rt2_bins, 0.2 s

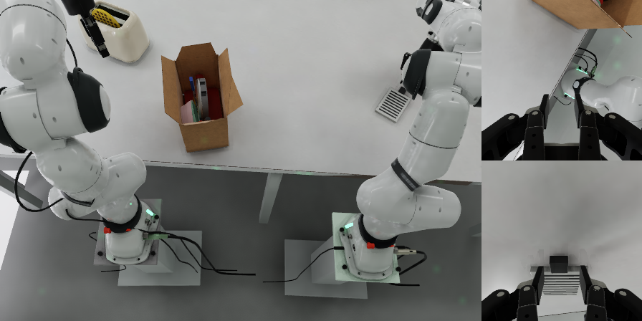R 524 -556 33, -47 30 -83, -54 -84 1, 44. L 367 443 307, -43 -28 -86, -70 -49 51, 34. Camera -313 19 1129, 41 2 -91, 6 -100 1

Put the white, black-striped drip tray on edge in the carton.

0 126 129 125 128 128 128 128 128 128 128 128 128 128 156
